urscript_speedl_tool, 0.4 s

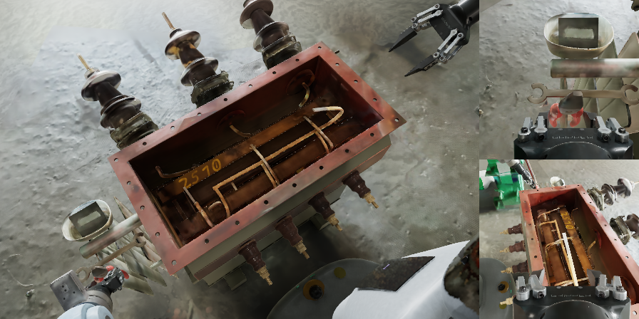R 314 572 490, -67 71 -22, -31 0 95, 66. L -344 868 106, -27 87 42, 84 -1 55, 52. Camera 1461, -2 90 43, 100 3 0

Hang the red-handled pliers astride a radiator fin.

speedl(in_tool([0.000, 0.000, 0.000, 0.00, 0.00, 0.00]), a=5) # right
rq_move(91) # right
speedl(in_tool([-0.001, 0.001, 0.000, 0.00, -0.01, 0.00]), a=5) # left
rq_move(214) # left
